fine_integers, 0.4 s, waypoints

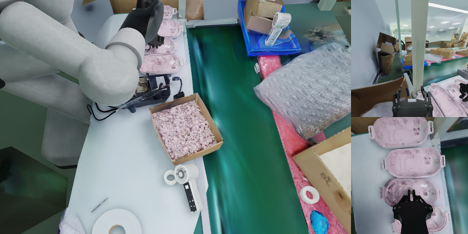R 330 37 28, 8 37 -93, 98 -19 1, 9. L 366 320 166, 93 -28 -24, -29 -96 0, 69. Camera 366 -714 790, 3 46 -89, 100 -7 -1
32995,3663,2787,-22114,-18267,-4374,851,36599,32011,16556,23108,-3404,18177,6940

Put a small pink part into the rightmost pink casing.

32796,3677,1987,-22175,-18045,-4291,2404,36599,32011,16556,23108,-3404,18177,6940
